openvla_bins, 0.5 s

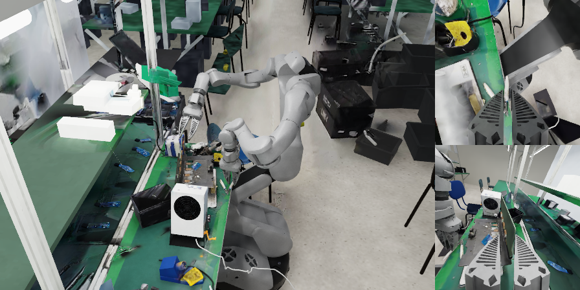R -161 -44 1909, -25 88 -40, -97 -25 5, 39. L 73 186 1932, 7 72 69, 94 19 -29, 20. Camera 1275, 0 -83 -56

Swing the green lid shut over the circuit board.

144 134 133 140 90 135 82 128 128 128 128 128 128 46
